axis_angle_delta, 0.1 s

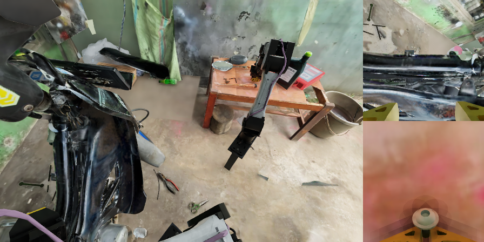R 164 -737 404, 7 -13 -99, -92 -40 -1, 4. L 188 388 784, 89 5 -45, 41 -53 74, 39. Camera -28 231 1151, 38 -45 -81, -76 -64 0

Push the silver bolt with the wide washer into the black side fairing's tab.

right position: -0.5 1.0 3.7; rotation: 0.84 0.21 0.50 0.2; gripper: 0.0
left position: 0.0 0.0 0.0; rotation: 0.96 -0.28 0.03 0.2; gripper: 4.0
